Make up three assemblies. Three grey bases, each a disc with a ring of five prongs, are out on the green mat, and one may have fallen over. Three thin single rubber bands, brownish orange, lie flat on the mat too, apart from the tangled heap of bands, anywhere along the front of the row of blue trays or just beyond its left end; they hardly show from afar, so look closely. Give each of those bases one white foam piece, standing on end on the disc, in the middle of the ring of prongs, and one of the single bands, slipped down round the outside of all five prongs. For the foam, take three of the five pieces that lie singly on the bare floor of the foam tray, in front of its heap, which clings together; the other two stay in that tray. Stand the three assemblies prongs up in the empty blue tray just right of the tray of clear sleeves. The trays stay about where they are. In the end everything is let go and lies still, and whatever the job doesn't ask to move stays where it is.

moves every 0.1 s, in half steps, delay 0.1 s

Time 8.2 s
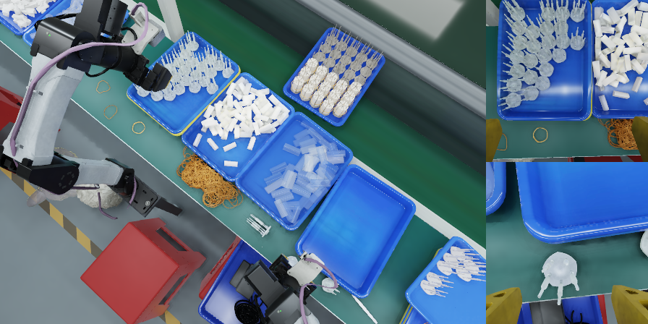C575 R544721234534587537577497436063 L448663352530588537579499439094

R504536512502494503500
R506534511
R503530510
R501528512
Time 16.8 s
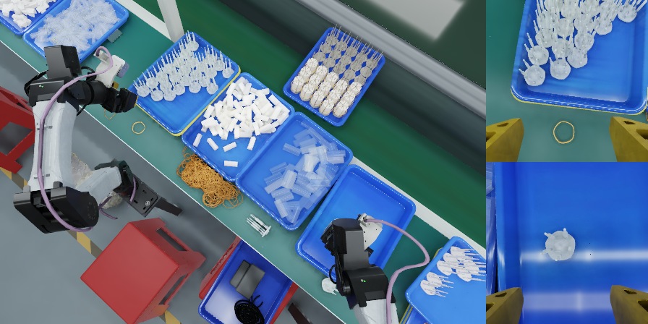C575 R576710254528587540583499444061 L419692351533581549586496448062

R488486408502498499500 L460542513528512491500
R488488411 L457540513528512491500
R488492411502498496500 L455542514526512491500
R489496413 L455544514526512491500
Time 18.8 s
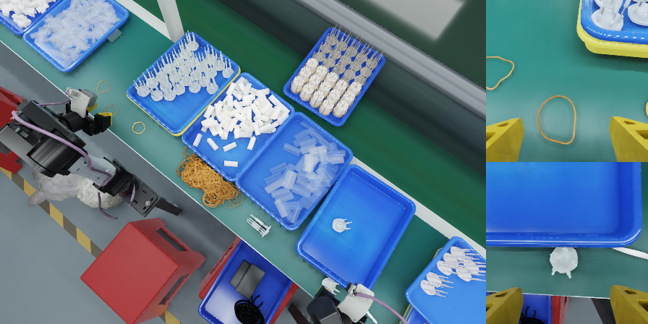C575 R569712217527587542586498449061 L388725353541563566586499448062

R497496502 L505492504510502493500
R497496502 L507492502507502492500
R497496502 L507490502507502492500
R498498501 L508490501506502491500
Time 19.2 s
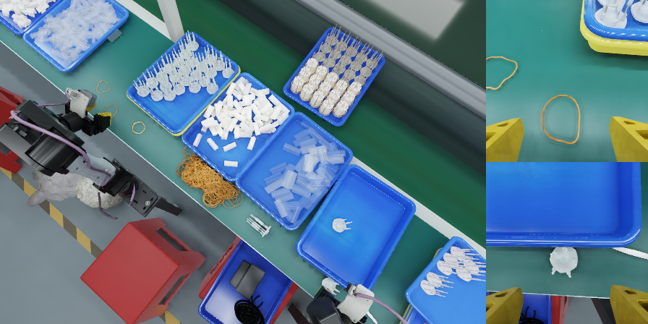C575 R569712217527587542586498449061 L388726353541562567585500448062

R500498503 L508490501506502491500
L507492502505502494500
L504494502504500495500
L503496500
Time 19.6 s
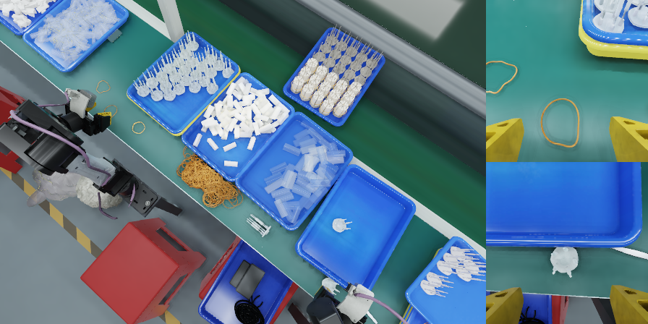C575 R569712217527587542586498449061 L388725353542560568585500447062

hold
hold
hold
hold
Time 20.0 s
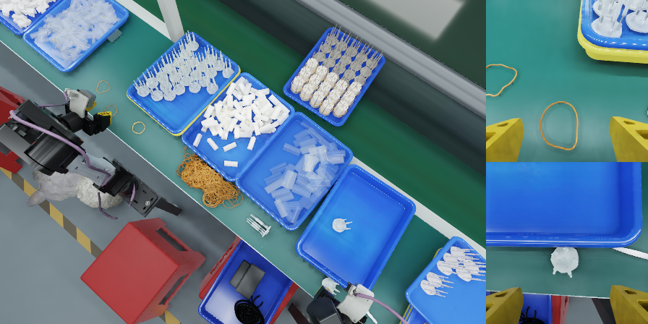C575 R569712217527587543586498449061 L388724353543558569585499447062

hold
R504524509498496501487 L500526513499502498500
R508544517498496501487 L500546523499504498500
R508558521498494501492 L502556529500506500500
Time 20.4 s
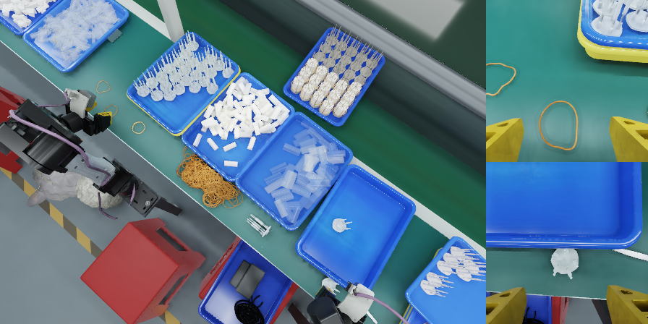C575 R570712218527586543586498449052 L388726353544558568585498447062

R503562518497492502500 L501544524501504504500
R498552521500490503500 L499528518503502508500
R496546521501492504500 L500522510502500506500
R495542516501492504500 L504522505
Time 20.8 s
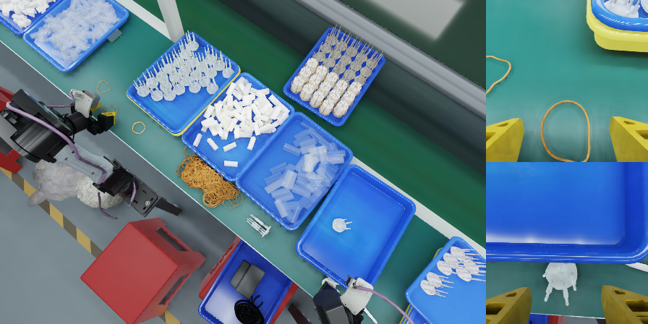C575 R572719220527586543587498450049 L388732357545558568584498446062

R495536514499494506500 L507522502
R494534509498494504500 L508520501
R496532508498494504500 L507518500
R495530504498496504500 L507516500
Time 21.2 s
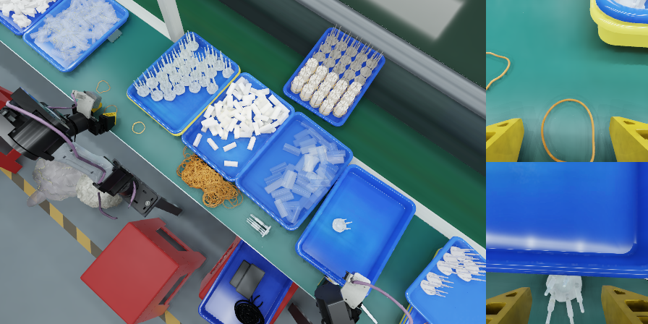C575 R572723223526586544588498452049 L388734357545558568584498446062

R497524500 L507518500
R495520496 L509522498
R496518495 L509520498
R495520494 L510516497
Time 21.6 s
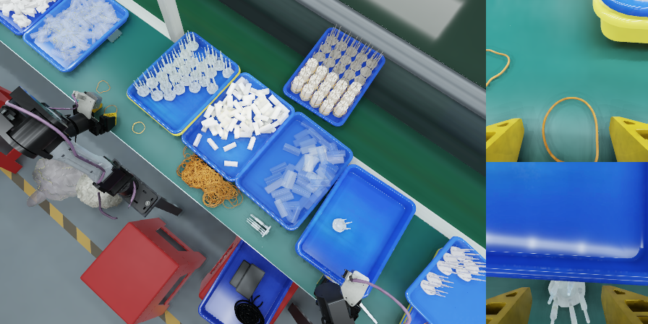C575 R572724224525586545588499453049 L387736357545558568584498446062

R497520492 L509510498
R498516494 L509510498
R498510497 L509510498
L510510497
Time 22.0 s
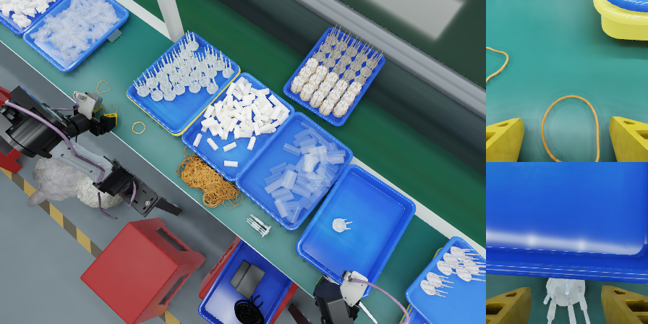C575 R572726223524587543588499453049 L388736357544558568584499446062

L508508497
L505508496
L504508495
L504508495
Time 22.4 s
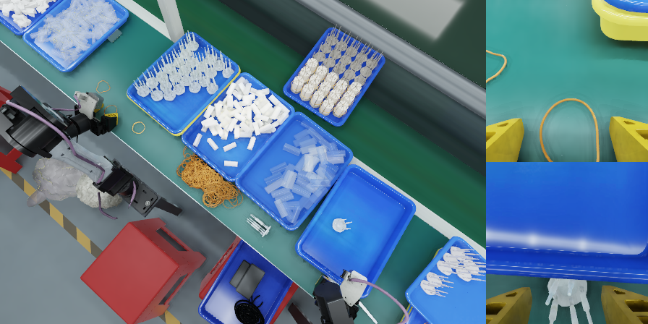C575 R571726223524587544588499453049 L388737358544558569584500446062

L504508495
L504508495
L504506495
L501506494
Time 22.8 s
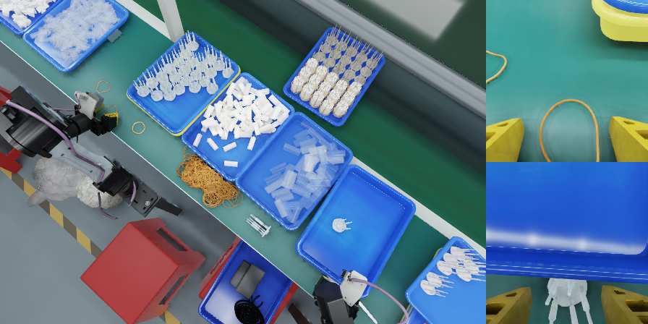C575 R571726223524587543588499453049 L388736358544557569584500446062

L502506493
L501506494
L501506494
R502500499500500500473 L502504499497500500474
R502500499500500500473 L501502502497500500474
R500500500500500500486 L501502502497500500486
hold
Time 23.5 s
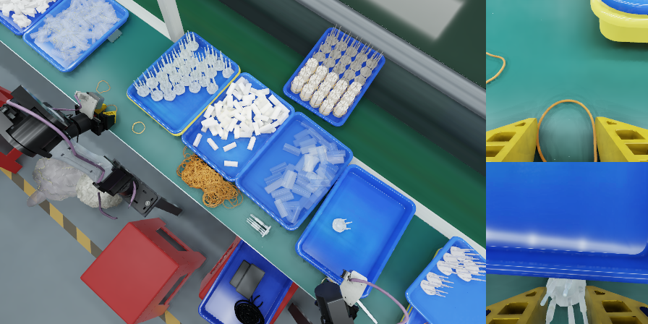C575 R571726223524587543588499453026 L388736358545557569584500445041

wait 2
R483466480500500500506 L498466501497500500506
R464432459 L500428500
R458404464 L511406494497510500500
R469392479503508498500 L516388498507518502500
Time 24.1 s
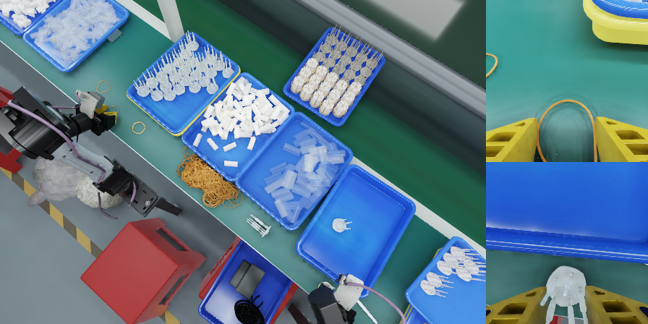C575 R568724220522588543590499456026 L390736357546560566584497445041

R501420512499514496500 L511414502510518503500
R520444540497516492500 L512446499509512498500
R525464559497512492500 L506466501509508498500
R517468575498504494500 L497468510513504500500
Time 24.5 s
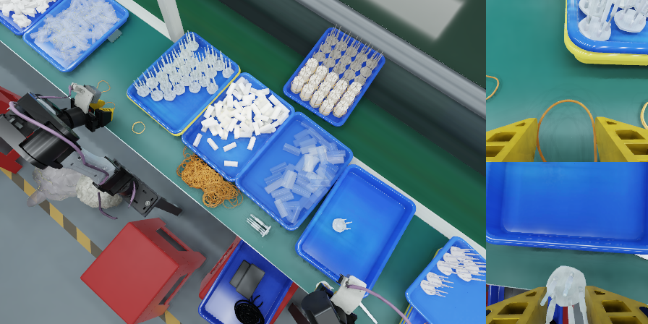C575 R564710223523587543588501453026 L392726355550562560580494440041

R507468585 L489468516515502504500
R502464592506496501500 L487468520516502505500
R499472598507496502500 L487470520516502505500
R499480601507496502500 L491474514515500504500
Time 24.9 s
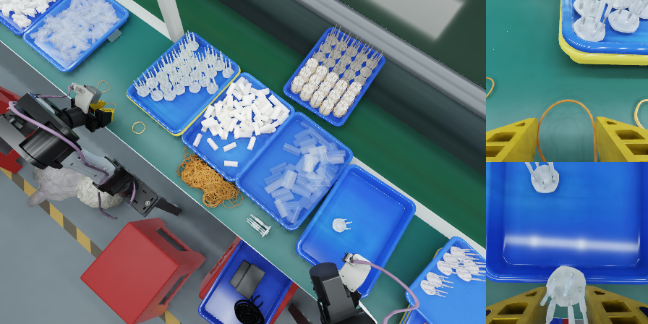C575 R567707234527588540586496450026 L392725355551562560579494439041

R499484598507496502500 L497480510511500502500
R497510582508496504500 L499488506507500500500
R495526566508496504500 L500496503
R495538549508498504500 L500500503
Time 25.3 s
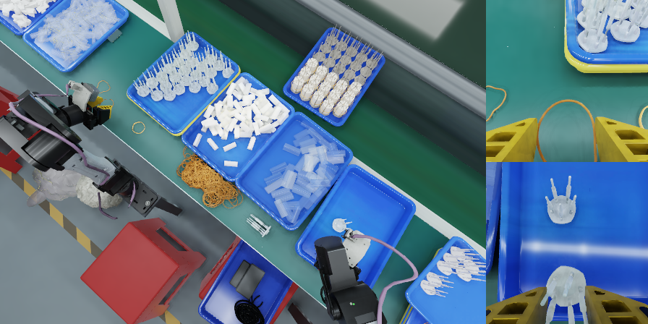C575 R568708246527588539586496450026 L392722356551559563578498438041

R494542532505498504500
R494540519
R495532516505498504500
R496526515507498502500
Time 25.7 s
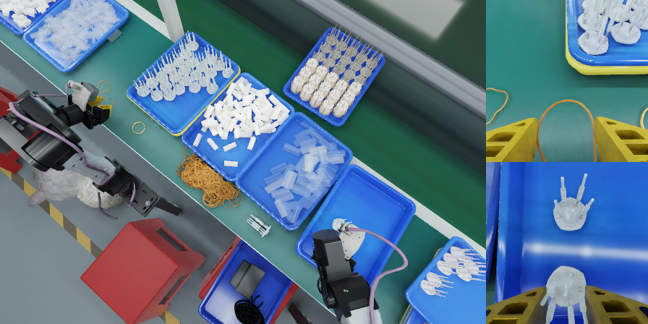C575 R568715250526588540587497450026 L392722357551559563578499438041

R497522512
R497520512
R497514512
R497514512
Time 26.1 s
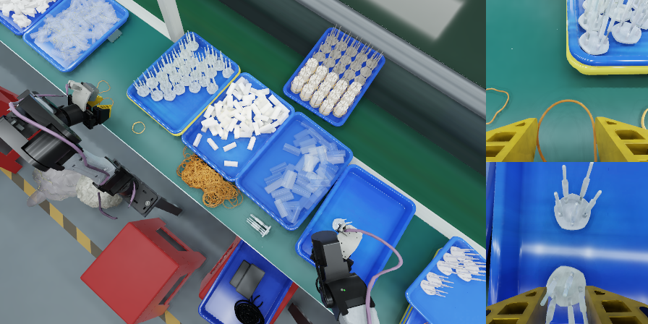C575 R568719250526587542587498451026 L392721357551559563578500438041

R497516510
R498516507
R498512507
R498508507
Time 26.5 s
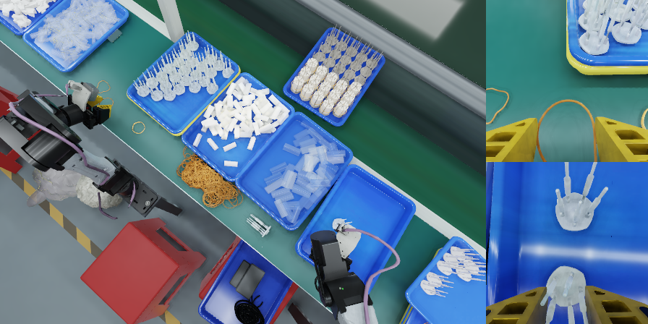C575 R568721251526587542587498451026 L392721357551559563578500438041

R498508507
R498508507
R498508507
R498508507
R498508507
R499508506
R499508506
R499508506
R498508507
R498508507
R498508507
R498506507501502502537 L526496485500506500500
R498502507501502502537 L552490473500512500500
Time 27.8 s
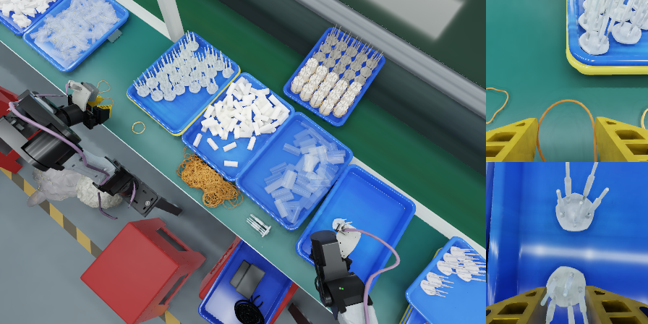C575 R568721251526587543587498451026 L392722357551559563579499438041

R500496503498502501521 L575484460500518500500
R497466490 L587474456502522503500
R494440479 L587474456502524503500
R494414472 L588478454501524502500
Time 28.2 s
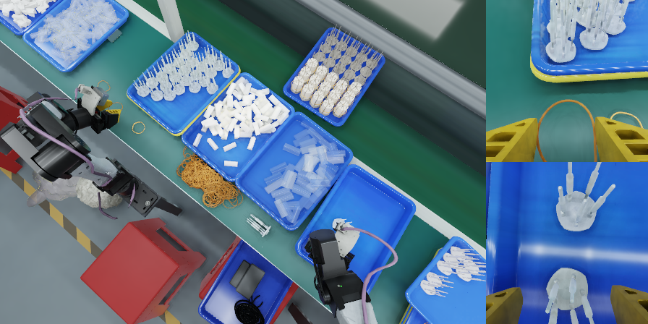C575 R568722251526587542587498451062 L401720352555559560575498433041

R511412459508494501500 L588482454500522500500
R529428443512484499500 L587482452500522500500
R544452426508478497500 L587482452499520498500
R554470419504474495500 L585482453496520498500
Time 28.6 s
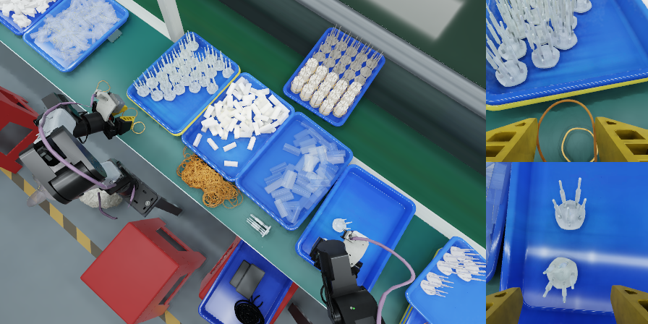C575 R570711246524585548589501454062 L416717345562559552564501423041

R552478423502470493500 L584484452495518496500
R549480425502466493500 L584486452495516496500
R547480427505462494500 L581490451493514498500
R543480427505460494500 L579492455493514498500
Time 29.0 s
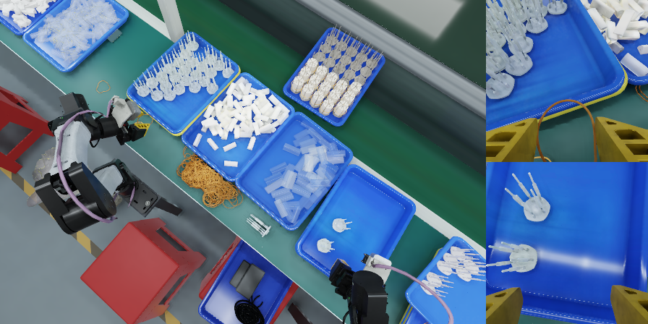C575 R580707235521582554592502461062 L430714338569558544553502415041

R537482427505458494500 L574492459492512499500
R531484429504456495500 L572494463493510500500
R527486429504452495500 L570492470496508501500
R521486432505448496500 L568492474496504501500
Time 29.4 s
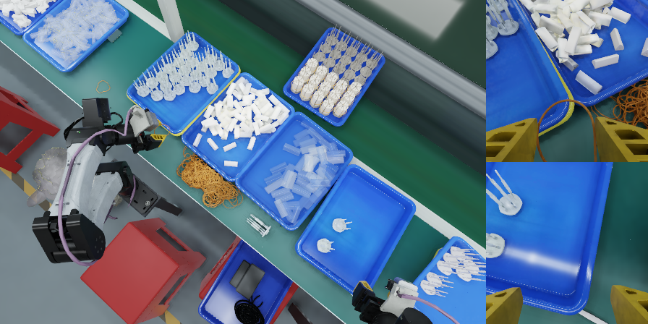C575 R593703223520577560595499469062 L445712328575558533539501408041

R495492456503452500500 L567490482498502501500
R468488484506456501500 L568486486500500500500
R453484508506460501500 L568484494504498499500
R466482508506474501500 L570478497506496498500
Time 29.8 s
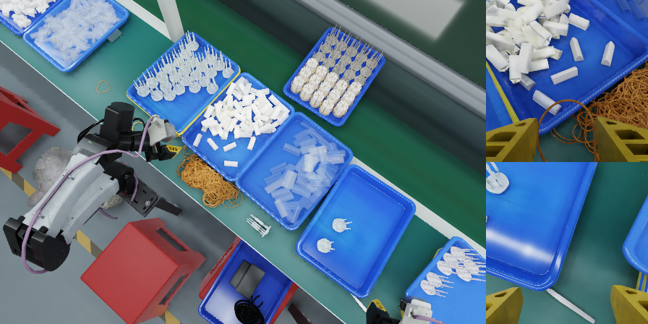C575 R597704215514578561598498480062 L457712319577560519526497404041

R476482505506484501500 L576474500509496496500
R482482503506490501500 L578472501511496494500
R487482502506494501500 L582468503511498492500
R492484503 L588456504515500486500
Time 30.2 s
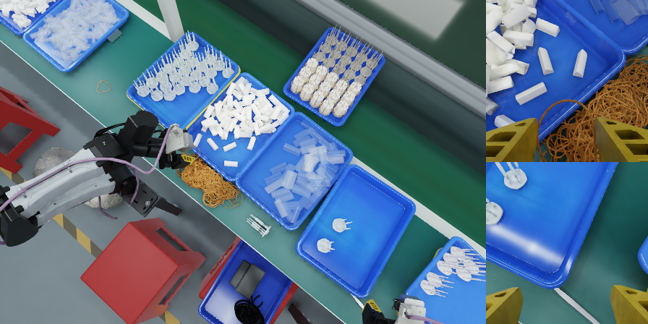C575 R594703216509577563599499488062 L468714312576564509517494402041

R497490502 L596444505515502484500
L604434502517504480500
L607430499517506477500
L606434495515506476500
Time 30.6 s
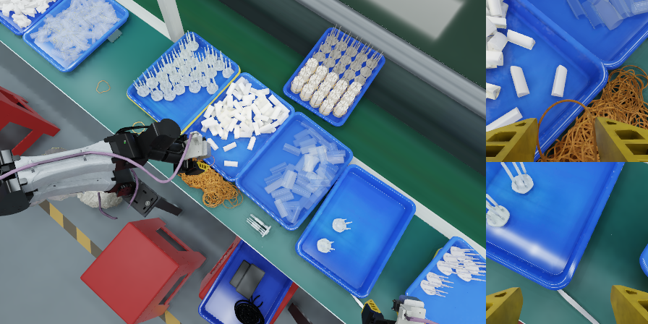C575 R593702216508576564599499490062 L478715307574567504510494401041

L606436490513508475500
L609434488512510476500
L611436484512512476500
L611436481510512477500
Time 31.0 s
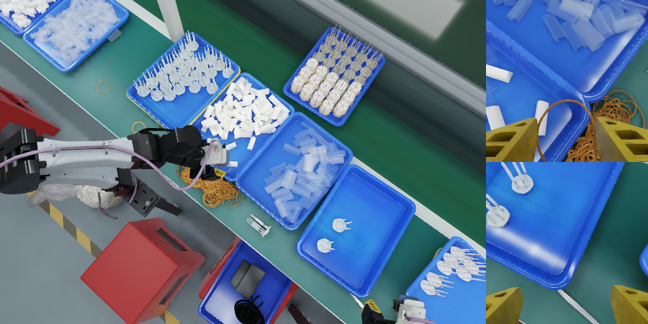C575 R593702216508576564599499490062 L493713302574567497500495400041

L609440478509512476500
L607442476509514478500
L606444475507514480500
L607444472507516480500
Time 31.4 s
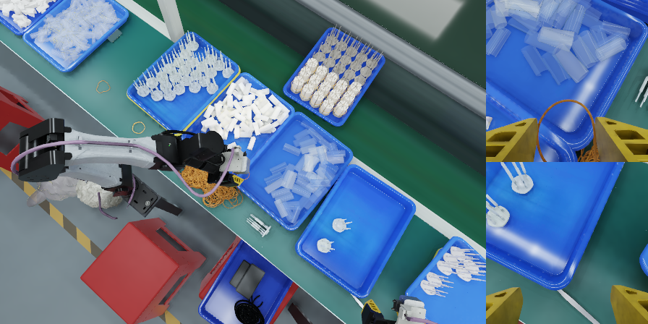C575 R593702216508576564599499489062 L506711296574566490491496401041

L606446468506518481500
L603450464506520481500
L604452462506522481500
L600454460504522482500
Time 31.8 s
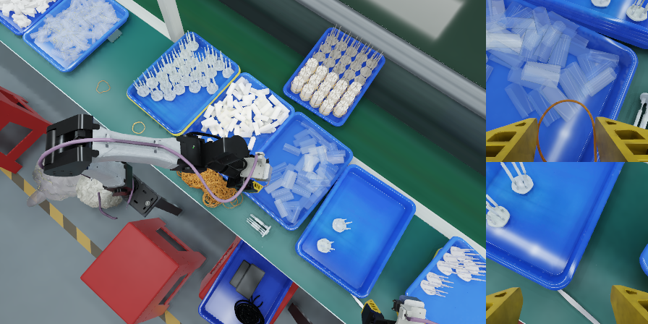C575 R593702216508576564599499489062 L521709291574565484482496402041

L599456458505522484500
L597460456504522485500
L595464456505524486500
L592470456504524489500
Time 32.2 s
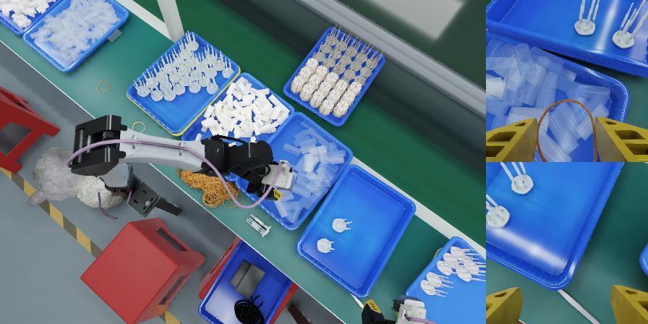C575 R593702216508576564599499489062 L535706284574563476472496404041

L590474457504524489500
L589476455503524490500
L588478454504526492500
L585478453504526492500
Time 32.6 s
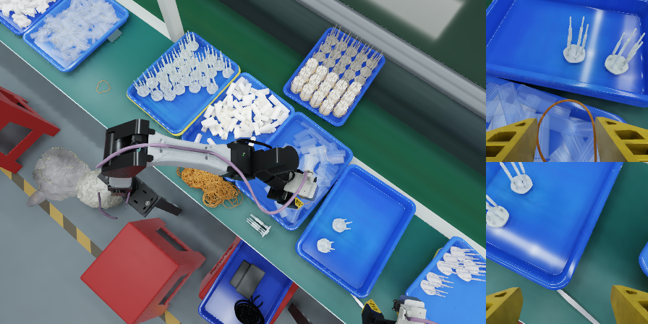C575 R593702216508576564599499489062 L549705278572562468462496408041

L584478452504526492500
L581484451502524493500
L581490451504524495500
L573496454504522495500
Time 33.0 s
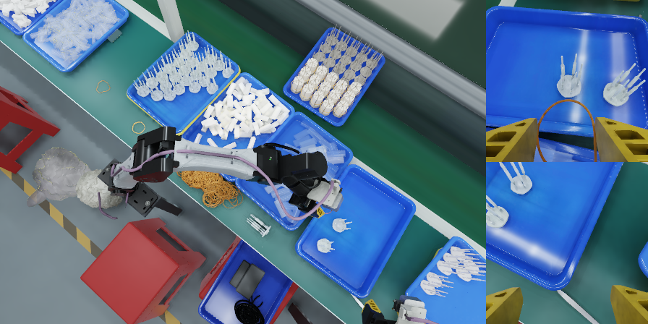C575 R593702216508576564599499489062 L563704272569560460452497412041

L549498465503516498500
L538504471503510498500
L533504475503506498500
L539502475502506493500
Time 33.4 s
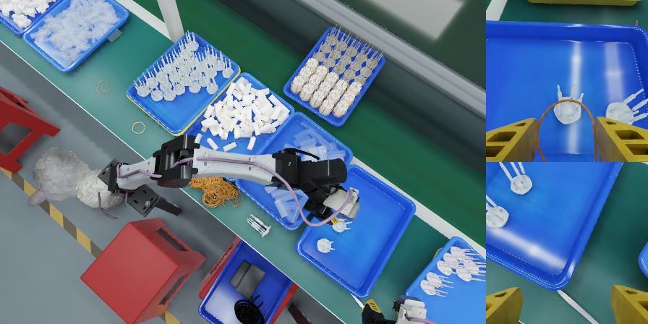C575 R593702216508576564599499489062 L572705267565561456446496416041

L536502478502504493500
L531502481502504493500
L528498487502502493500
L526494488502502493500
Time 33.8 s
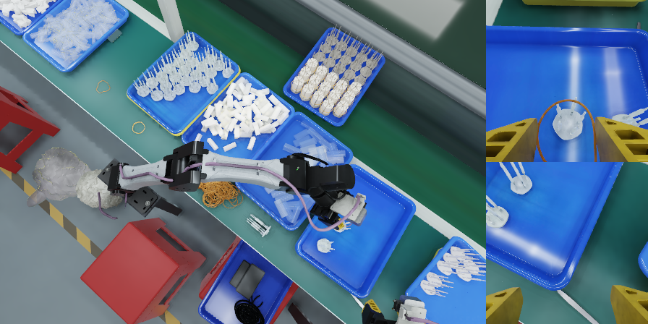C575 R593702216508576564599499489062 L576708264564561454445496417041

L526492488502500493500
L525494486502500493500
L525496486502500493500
L520498490504500495500
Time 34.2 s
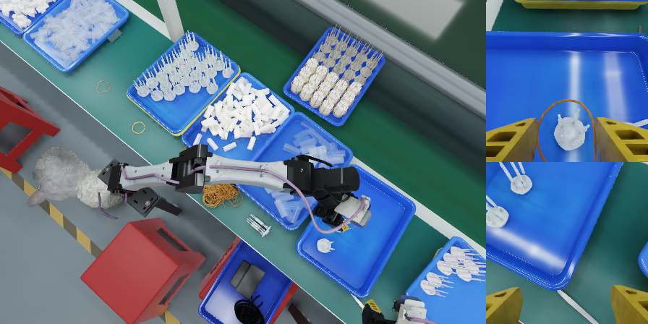C575 R593702216508576564599499489062 L579708263564561454444496417041

L516496495502500493500
L510494497504498495500
L512492499502498493500
L512490499502498493500
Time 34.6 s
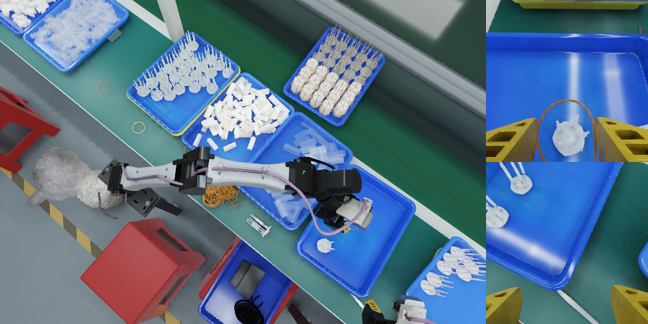C575 R593702216508576564599499489062 L580709262564561454444496417041

L512490499502498493500
L512490499502498493500
L510490497502500493500
L509494498501500494500
L506496501
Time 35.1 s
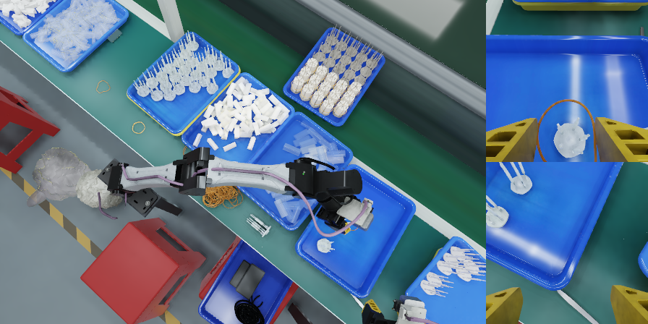C575 R593702216508576564599499489062 L580708262565561455444497417041

L504498502
hold
hold
hold
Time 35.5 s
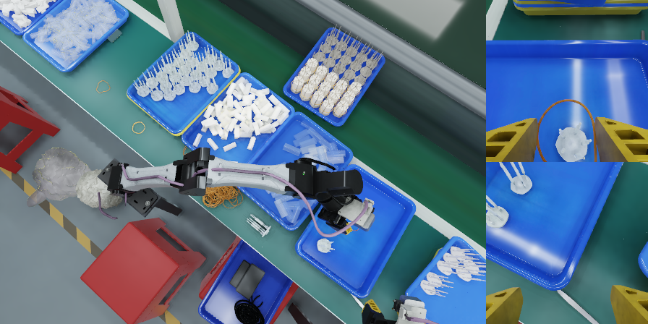C575 R593702216508576564599499489062 L581707261566560455444499417041

hold
L500504503
hold
hold
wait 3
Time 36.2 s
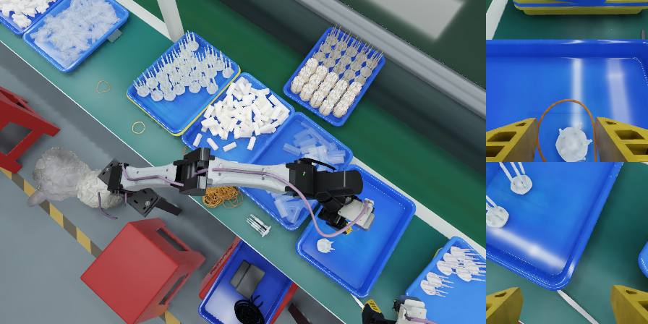C575 R593702216508576564599499489062 L581708261566560455444498417041

hold
L492510493
L489520488
L488528491
L493506490
L492514496
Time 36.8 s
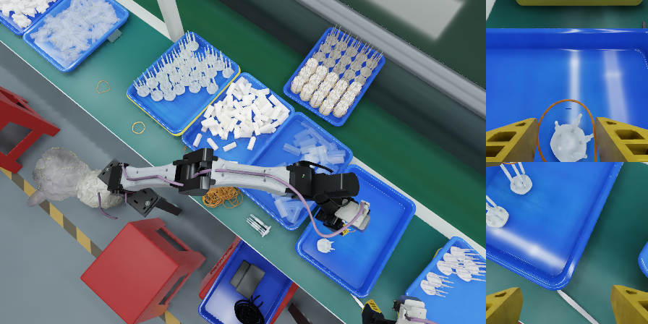C575 R593702216508576564599499489062 L581713261565559453443497418041

L492528499
L488546501504496505500
L485560504504496509500
L483572508505494514500
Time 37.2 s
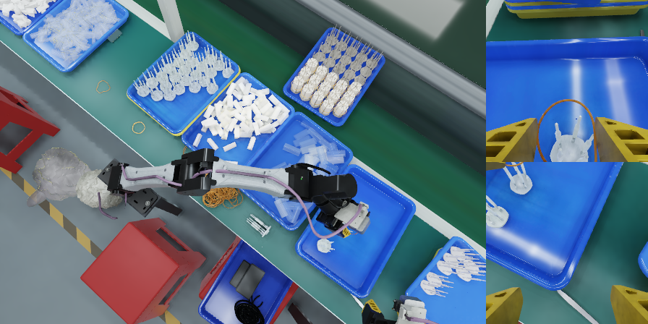C575 R593702216508576564599499489062 L582713259569554451442500419040

L478582511506494518500
L475588514506492521500
L472594513507492525500
L470600517507492530500
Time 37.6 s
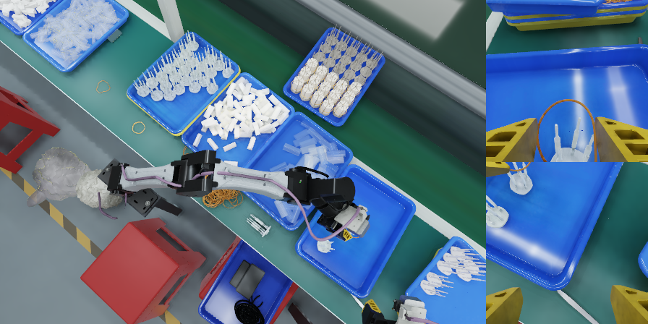C575 R593702216508576564599499489062 L583713257571549449440503420040

L470606523509490531500
L468610524509490531500
L468616524509490531500
L468616527508490534500
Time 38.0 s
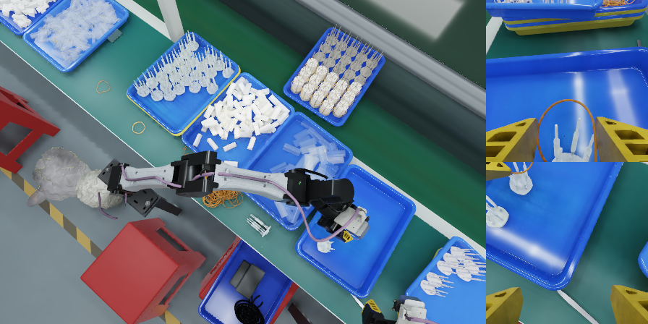C575 R593702216508576564599499489062 L584713256572547448440504420040

L466614528509490536500
L466614531509488538500
L466614531509488538500
L466614531509488538500
L465614529509488538500
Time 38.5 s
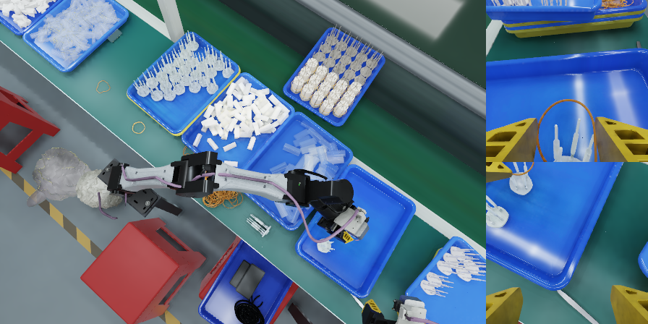C575 R593702216508576564599499489062 L584713255572546448440505420040

L466610531509490538500
L466610531511490537500
L466610531511490537500
L466610531509490538500
L466610531509490538500
L466610531511490537500
L466610531511490537500
L466610531509490538500
L466610531509490538500
L466610531511490537500
L500500500500500500500
hold
L498506501
L497508502
L492506506502498509500
L488506511502496513500
L484504515504496519500
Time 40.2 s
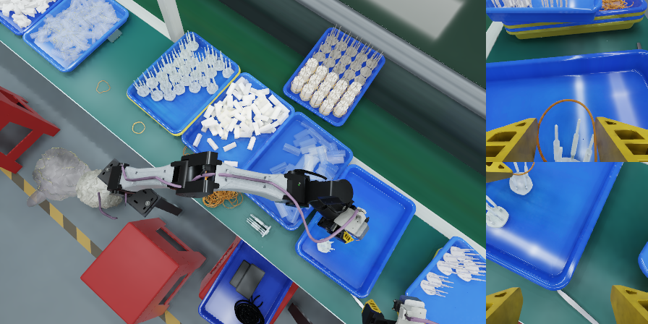C575 R593702216508576564599499489062 L584713255573545448440505420040

L479502518505494524500
L477500523507492525500
L475496524507492525500
L474490525507492525500
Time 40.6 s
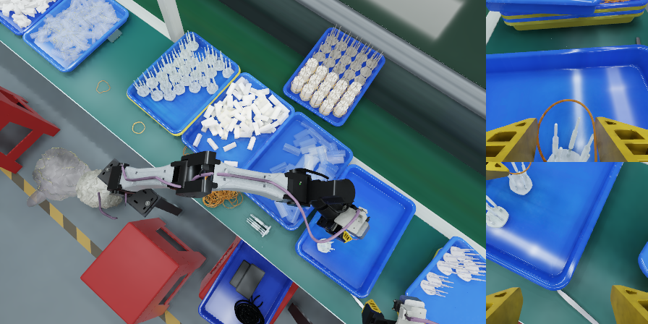C575 R593702216508576564599499489062 L583713256570551450441502420040

L473486528508492527500
L478486524506494521500
L484486519504496512500
L491488512
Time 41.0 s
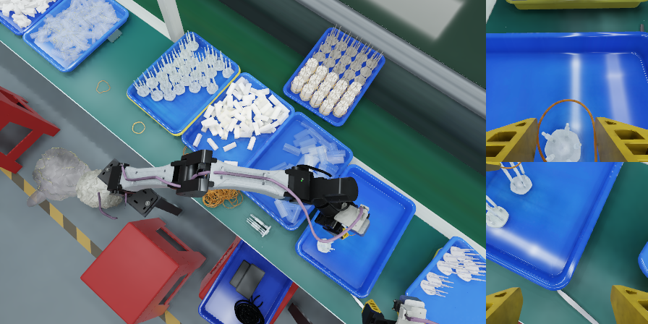C575 R593702216508576564599499489062 L580713259566560454444498417040

L497482502
L500476500
L503474500
L503474500
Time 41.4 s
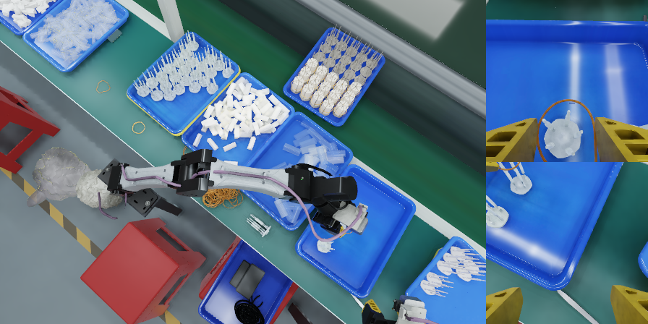C575 R593702216508576564599499489062 L579714260564563455445497417040

L503472500498500494500
L504472499498500494500
L504474499498500494500
L504474499498500494500
L503474498
L503474498
L506482498
L510492497
L509510498
